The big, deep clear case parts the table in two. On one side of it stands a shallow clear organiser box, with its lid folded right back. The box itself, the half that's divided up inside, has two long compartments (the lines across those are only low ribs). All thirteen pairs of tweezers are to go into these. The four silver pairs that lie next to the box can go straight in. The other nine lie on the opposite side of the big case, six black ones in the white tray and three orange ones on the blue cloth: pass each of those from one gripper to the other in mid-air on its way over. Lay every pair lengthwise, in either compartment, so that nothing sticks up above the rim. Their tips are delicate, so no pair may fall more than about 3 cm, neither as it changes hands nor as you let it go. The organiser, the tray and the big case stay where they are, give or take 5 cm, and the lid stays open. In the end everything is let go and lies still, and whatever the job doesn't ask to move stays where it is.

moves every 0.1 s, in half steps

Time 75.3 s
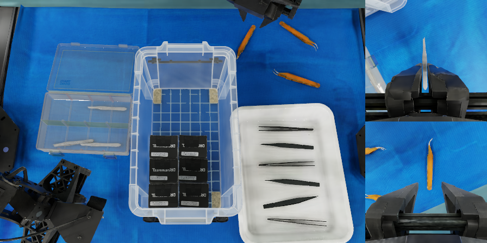C573 R535676358491598482411500546036 L450677259527596496463507407006

L476484588509482501494
L479492567508486503494
L479494567508486503494
L475494574509486501494
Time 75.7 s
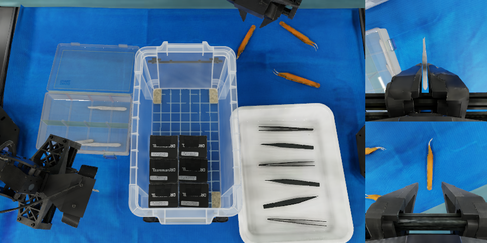C573 R535676358491598482411500546036 L447673271529596502471510405006

L475492590509482501494
L478498569508486503494
L478500566508486503494
L473500573510488504494
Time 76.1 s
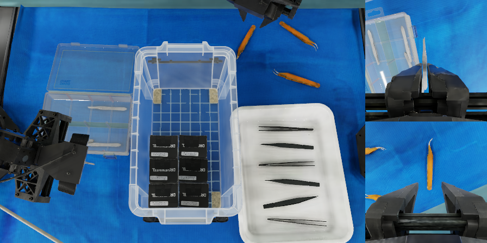C573 R535676358491598482411500546036 L445671282530595508479515403006

L471498588511484502494
L477502568508486503494
L474506564507486504494
L473508570507486504494
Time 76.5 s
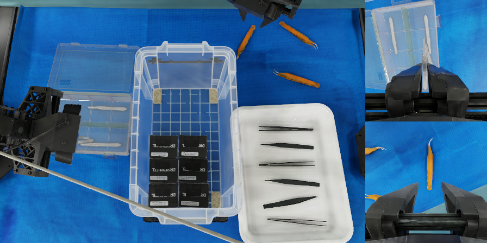C573 R535676358491598482411500546036 L442669294530594514487519403006

L470506578508484503494
L476506565506486501494
L480516551505490503494
L483524539502494504494
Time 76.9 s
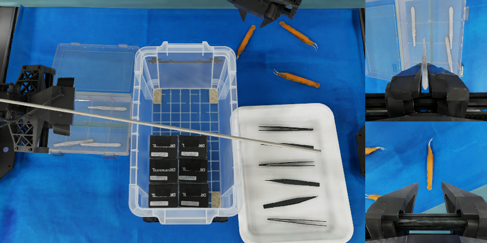C573 R535676358491598482411500546036 L439669305530593520494523403006

L483528532501496506494
L485526528500496504494
L484524523499496506494
L486522519500496504494
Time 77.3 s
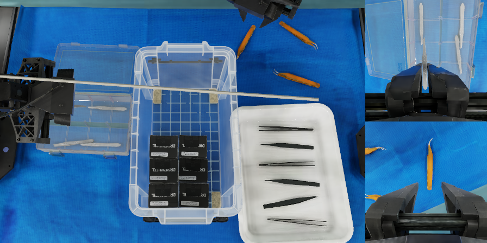C573 R535676358491598482411500546036 L439671309530593521495523403006

L486522515500496504494
L486522515500498504494
L485522517499498506494
L486520515499496506494
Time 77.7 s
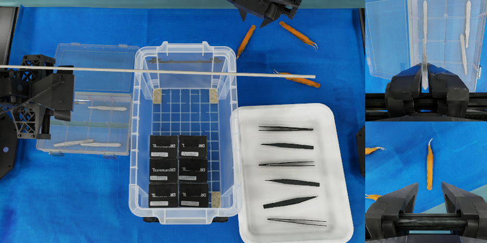C573 R535676358491598482411500546036 L438673312530593522496524403006

L488516509499496506494
L489514503499498506494
L489512503
L489512503
L487514502
L489512503
L489512503
L489512503
L489512503
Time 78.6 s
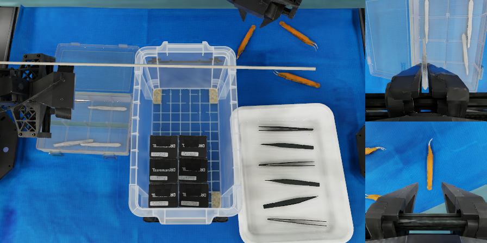C573 R535676358491598482411500546036 L438673312530593522496524403006

L490512501
L492510502
L492510502
L492510502
L493508500
L493508500
L493508500
L493508500
L493508500
L493508500
L493508500
L493508500
L493508500
L493508500
R502518501500500500492 L490516501
R503536502500500500492 L486524500
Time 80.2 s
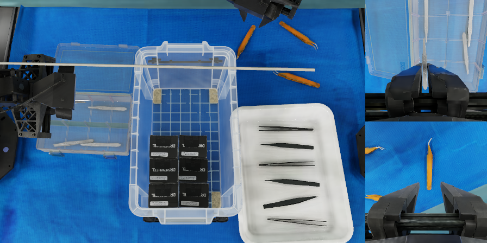C573 R534676358490598482411500546030 L437674312529593522496524403006

R506564499498502499495 L486536503
R510584499 L487544506
R508566498 L489534507
R508554498 L489536507
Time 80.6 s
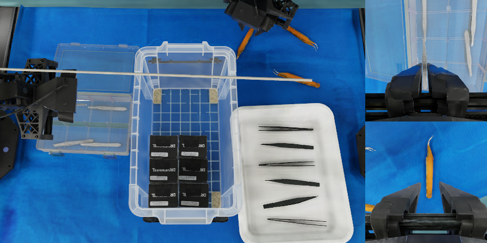C573 R535686359490598483412499547028 L436679313529593522495524403006

R508548498 L490540508
R509544496 L490542508
R508536498 L490540508
R507528497 L491534506
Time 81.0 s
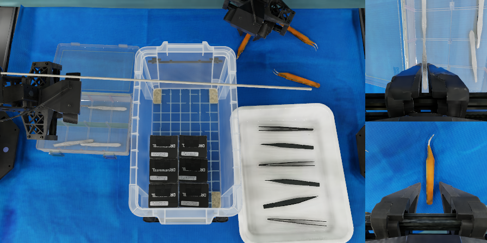C573 R535692359490598483412499547028 L436685314529593522495524403006

R507522497 L491532506
R507520497498500499492 L491526506
R508520495498500499492 L491524504
R508516495497500498489 L489518503
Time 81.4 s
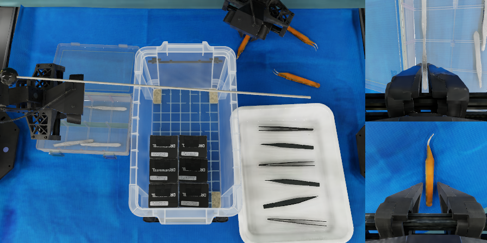C573 R535693359489598483412499547021 L436689315529593522496524403006

R508516495497500498493 L490514501
R509518494497500498483 L490510501499496502514
R509518494497500498485 L488510500499496502507
R509516494497500498491 L488508500
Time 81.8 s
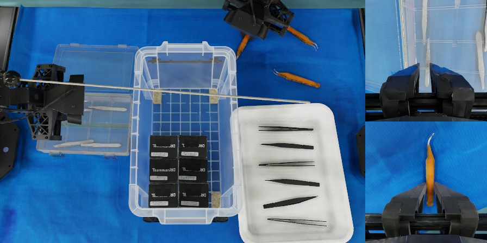C573 R535693359489598483412498547010 L436690315529593522496524403014

R509516494497500498491 L488508500
R509516494498500496491 L488508500
R509516494 L490506501
R509502494 L490492496
R509488494 L490476494
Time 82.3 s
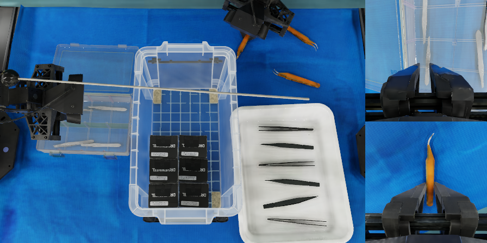C573 R535693359489598482412499547010 L435689315528593522497524403013

R512450491495506497491 L493438489
R515414491497512498491 L502406485502500501500
R511388493498526499491 L515396488517500499529
R509384494498536499491 L525398494531502500529
